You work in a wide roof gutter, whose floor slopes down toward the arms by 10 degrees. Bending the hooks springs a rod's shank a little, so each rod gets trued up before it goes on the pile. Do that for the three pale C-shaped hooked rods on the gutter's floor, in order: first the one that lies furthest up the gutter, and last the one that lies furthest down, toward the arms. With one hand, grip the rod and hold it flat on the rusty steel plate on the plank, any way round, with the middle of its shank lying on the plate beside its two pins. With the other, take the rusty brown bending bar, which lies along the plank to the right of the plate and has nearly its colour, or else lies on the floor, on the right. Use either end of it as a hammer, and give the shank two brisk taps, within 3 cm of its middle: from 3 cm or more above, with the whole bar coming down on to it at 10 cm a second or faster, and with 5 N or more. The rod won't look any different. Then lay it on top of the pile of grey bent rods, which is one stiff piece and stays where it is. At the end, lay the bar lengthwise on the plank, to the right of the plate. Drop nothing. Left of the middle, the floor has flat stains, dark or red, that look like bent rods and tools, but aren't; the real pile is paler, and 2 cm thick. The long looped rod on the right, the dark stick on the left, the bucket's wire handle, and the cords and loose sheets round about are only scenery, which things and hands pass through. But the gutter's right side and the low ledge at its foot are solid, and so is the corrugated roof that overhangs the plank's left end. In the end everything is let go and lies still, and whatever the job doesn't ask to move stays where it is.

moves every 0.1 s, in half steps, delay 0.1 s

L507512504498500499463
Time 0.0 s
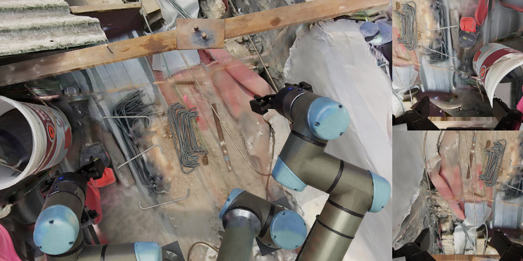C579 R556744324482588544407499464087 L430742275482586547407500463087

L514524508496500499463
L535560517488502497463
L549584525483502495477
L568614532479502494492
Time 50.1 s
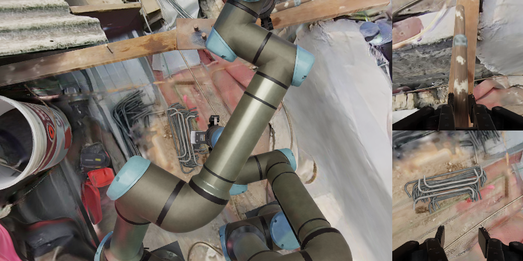C579 R521832313489595528493472596050 L560739382526592530525524406021

R509474513506474493500 L568554532505510503490
R503490505503488497500 L535574517
R503496503 L524564512
L507552506
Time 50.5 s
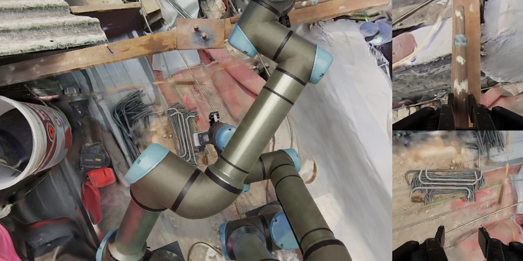C579 R522828314489595529481469593050 L569751386525592531520526406021

L503528503
L500508500
hold
L498494499
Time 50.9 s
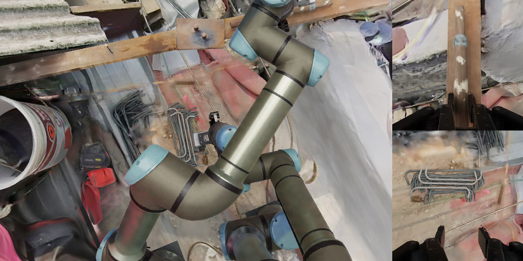C579 R522828314489595529481469593050 L570755386525592531520526406021

L498494499
L498494499
hold
hold
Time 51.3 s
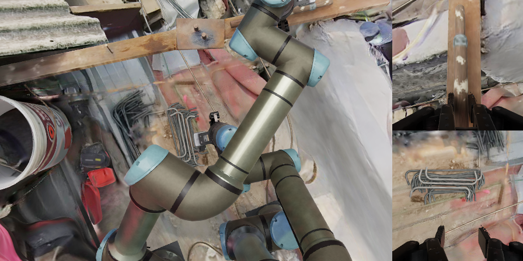C579 R522828314489595529481469593050 L570754386526592531520526406021

hold
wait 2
L500500500500500500529
L500500500500500500529
L495486495500500500529
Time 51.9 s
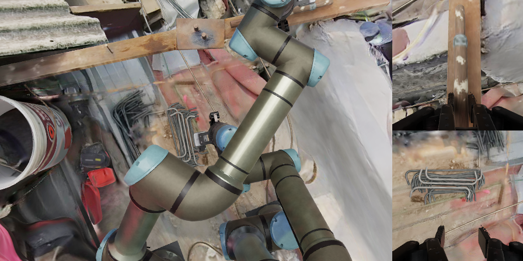C579 R522828314489595529481469593050 L570754386526591531520527406029

L492474492500500500521
L478442472500500500509
L470418457
L458412433
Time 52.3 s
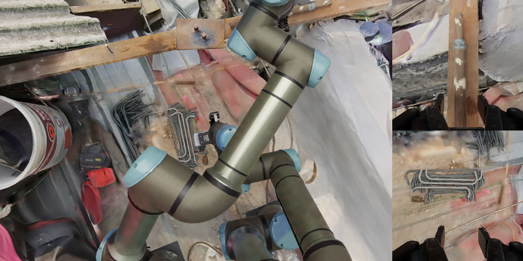C579 R522828314489595529481469593050 L567745382526591532520527406050

L454426422
L464452433
L477468453
L493490480
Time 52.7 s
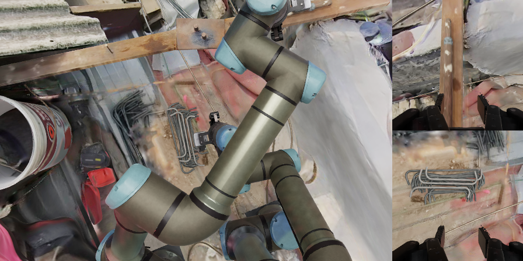C579 R522828314489595529481469593050 L560734371526591532520527406050

L496498491
hold
L500504500
L502504501
L502504501
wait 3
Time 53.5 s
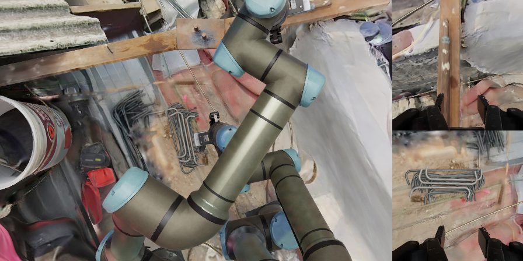C579 R522828314489595529481469593050 L560733370526591532520527406050

hold
hold
hold
hold
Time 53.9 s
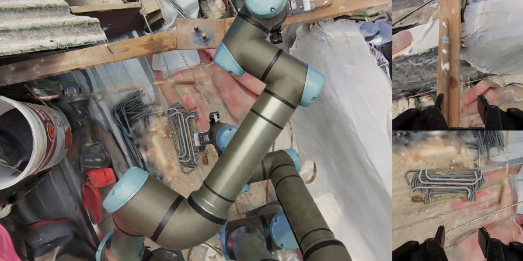C579 R522828314489595529481469593050 L560734370526591531520527406050

hold
hold
hold
hold
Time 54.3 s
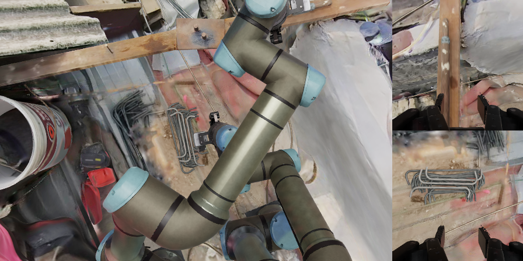C579 R522828314489595529481469593050 L560734370526591531520527406050

hold
hold
hold
hold
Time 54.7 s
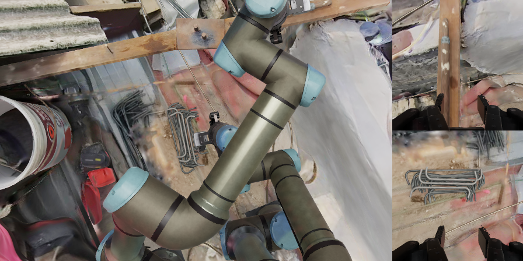C579 R522828314489595529481469593050 L560734370526591531520527406050

done
